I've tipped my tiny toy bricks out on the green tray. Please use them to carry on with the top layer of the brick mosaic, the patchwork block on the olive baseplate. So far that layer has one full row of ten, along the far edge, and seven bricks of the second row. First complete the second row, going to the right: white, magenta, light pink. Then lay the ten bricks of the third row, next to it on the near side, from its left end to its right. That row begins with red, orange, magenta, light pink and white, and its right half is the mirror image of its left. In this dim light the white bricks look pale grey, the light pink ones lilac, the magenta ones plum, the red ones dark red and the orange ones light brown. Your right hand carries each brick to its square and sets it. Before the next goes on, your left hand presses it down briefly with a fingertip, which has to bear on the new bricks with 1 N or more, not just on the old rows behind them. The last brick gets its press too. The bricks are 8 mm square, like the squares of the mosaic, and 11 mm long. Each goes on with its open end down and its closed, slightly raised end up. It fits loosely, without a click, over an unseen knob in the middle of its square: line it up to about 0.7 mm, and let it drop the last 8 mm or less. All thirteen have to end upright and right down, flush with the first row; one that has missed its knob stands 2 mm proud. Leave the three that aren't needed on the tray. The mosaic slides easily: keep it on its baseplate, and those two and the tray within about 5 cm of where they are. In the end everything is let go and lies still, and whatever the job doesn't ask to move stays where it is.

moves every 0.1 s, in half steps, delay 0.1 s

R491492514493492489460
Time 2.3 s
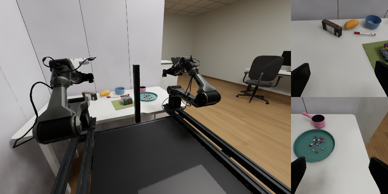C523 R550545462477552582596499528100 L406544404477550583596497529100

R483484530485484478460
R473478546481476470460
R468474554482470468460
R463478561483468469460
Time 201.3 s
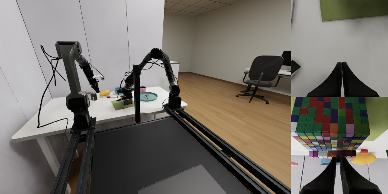C523 R458592472466569564412500453006 L405579458524597509540499408000

R502506501
hold
hold
hold
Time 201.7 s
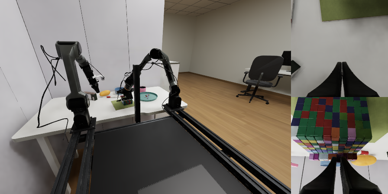C523 R458593472467569564412501453006 L405579458524597509540499408000

hold
hold
R498500499
R497500501
R495498502
R495496502
R495496502
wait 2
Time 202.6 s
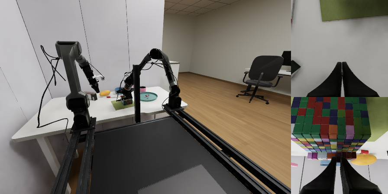C523 R457592472466569564412500453006 L405579458524597509540499408000

hold
hold
R501502498501500498514
R501502498501500498505
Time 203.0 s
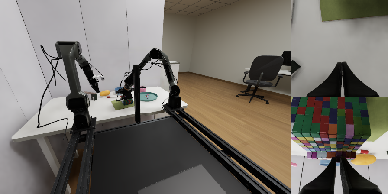C523 R457592472466569564412501453006 L405579458524597509540499408000

hold
hold
hold
hold
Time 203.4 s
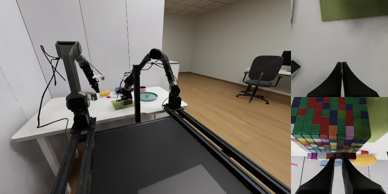C523 R457592472467569564412501453012 L405579458524597509540499408000

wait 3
R503486497
R505474491
R507460486
R504446482
R517454493490510505500
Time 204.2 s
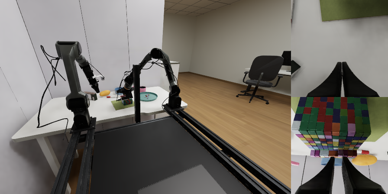C523 R458590471468570564412502453012 L405579458524597509540499408000

R532466507482522504500
R545480522475532504500
R554488534473538503500
R560494540474540501500
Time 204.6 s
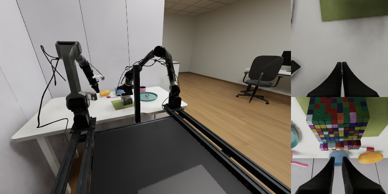C523 R463586472474576560407497464012 L405579458524597509540499408000

R561496543474540501500
R561500543476538502500
R559502542475538504500
R557504542477540505500
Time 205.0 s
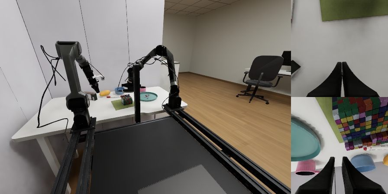C523 R472586478487583554401494485012 L405579458524597509540499408000

R557506542477540505500
R556508541477540505500
R554510540477538505500
R547510536479536505500 L528500512500512500500
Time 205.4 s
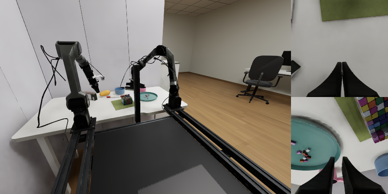C523 R481589485498590544401493509012 L405579458524597509540499408000

R540512531481532506500 L555502524502522501500
R532512524483526505500 L567502528502526501500
R531516521483526505500 L575506527502528501500
R531520521483526505500 L579506530502530501500
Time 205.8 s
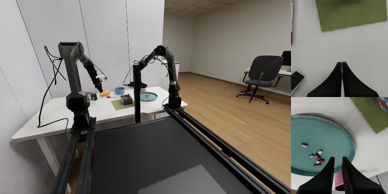C523 R489591492503594533405492531012 L412579462525597508531500405000

R529522521484526503500 L577506529504528501500
R527524520483526505500 L579508528504528501500
R526526518482526504500 L582510527504530501500
R524524517482524504500 L577510527504528499500
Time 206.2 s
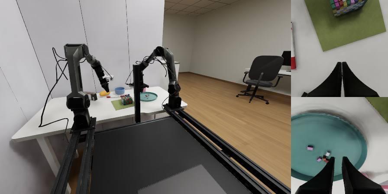C523 R494594495506597524411494545012 L425581467525597505516501401000

R521526514481524506500 L578514525504528499500
R517528512481524506500 L579516524504526499500
R516528510483522507500 L576514520504524499500
R511520506488514504500 L554508515504516499500
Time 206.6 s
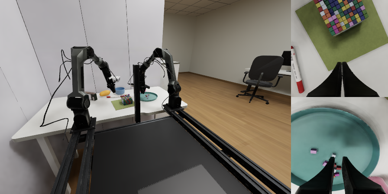C523 R498599498506599513419497558012 L437584471525597502501501400000

R506518502490512505500 L545510510503514499500
R501516503490510503500 L542510508503512499500
R501516503490510503500 L542512506503512499500
R501514503492510504500 L538510505503510499500
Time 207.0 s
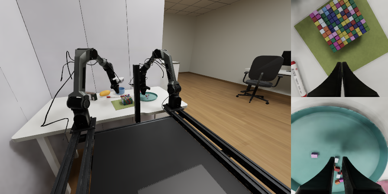C523 R499602499505600506423500564012 L444586472525597500493501400000

R502512501492508504500 L534508506503508499500
R503510499495506502500 L530504506503508499500
R502510501495506502500 L526504505503506499500
R502510501495506502500 L526504505503506499500
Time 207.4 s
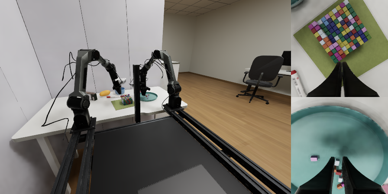C523 R499604499504600502426501567012 L448587472525597499490501401000

R501510503495506502500 L526504505503506499500
R502506501497504503500 L522504504503506499500
R500504500497550501500 L516502503
R500502500499596502500 L512500502
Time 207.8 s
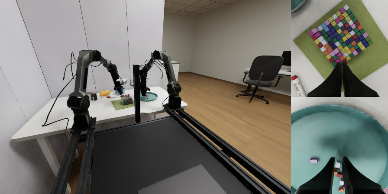C523 R499605499503600500429502570012 L451589473525597498487501401000

R500500500499632502500 L509498503
R500500500500644500500 L509498503
R500500500500646500500 L510498501
R500500500500646500500 L508498501
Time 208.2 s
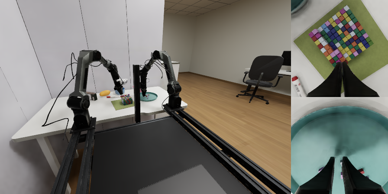C523 R499605499502600499488502599012 L451589473525597498486502401000

R500500500500646500500 L506498500
R501500498500646500500
R501500498500646500500
R500500500500646500500
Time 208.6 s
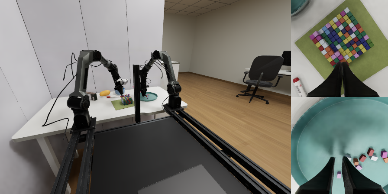C523 R498605500502600498564500577012 L452589473525597499486502401000

R500500500500646500500
R499500497500646500500
R499500497500646500500
R498500499502646501500
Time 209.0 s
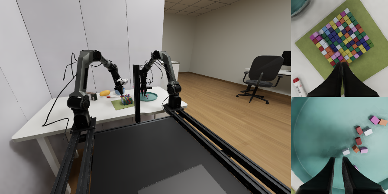C523 R499605500501600498600499506012 L452589473525597499486502401000

R500500500502646501500
R500500500502646501500
R498500499500600500500
R498500499500552500500
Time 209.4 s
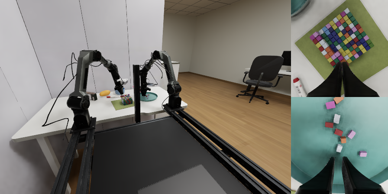C523 R499605501501600498573498432012 L452589473525597499486502401000

R497500501502516501500
hold
hold
hold
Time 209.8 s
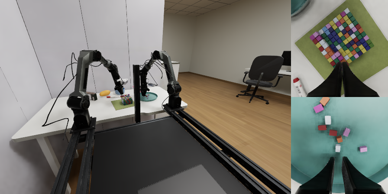C523 R499605501501600499563499423012 L452589473525597499486502401000

R503502503500504500507 L516504502
R506502506500504500507 L528506504
R509502510 L534508506
R506502506 L523508506
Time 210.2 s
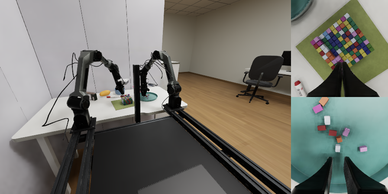C523 R499605501501600499562499422018 L454588473525597499484503401000

R511504512 L511510504
R512504515500504500500 L503510503
R510504514 L501508503
R505504510 L501508503
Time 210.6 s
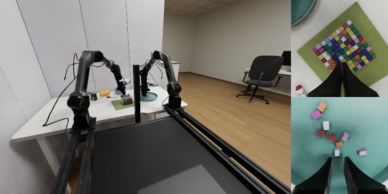C523 R501606502501600498561498421018 L457589473525597499484503401000

R502506505 L502508501
R501508504 L500510500
R501510504 L499508502
R501510504 L499508502
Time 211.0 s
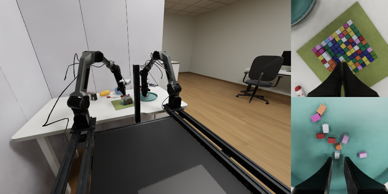C523 R501607502501600498560497420018 L457590473525597499485503401000

R501512504 L500510500
R502514505 L500512500
R502514505 L500512500
R503512503 L499512497
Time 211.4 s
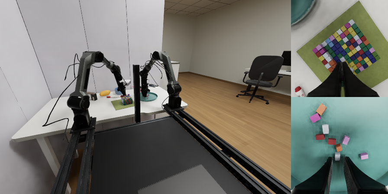C523 R501608503501600498560497420018 L457591474525597500485503401000

R504508501 L498508495
R504506501 L498506493
R504504501 L498506493
R504504501 L498506495
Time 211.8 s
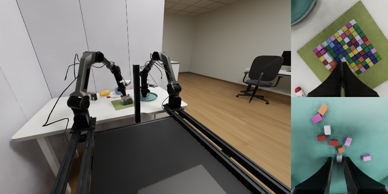C523 R501609503501600498560498420018 L457592474525597500486504401000

R504504501 L498506495
R504504499 L498506495
R503502499 L498504495
L498504495
L499504496
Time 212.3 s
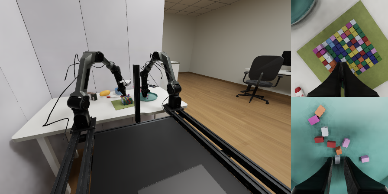C523 R502609503501600498560498420018 L457592474525597500486504401000

L499504497
L499504497
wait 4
R500500500499500502489 L499482497
R500500500499500502489 L499462497
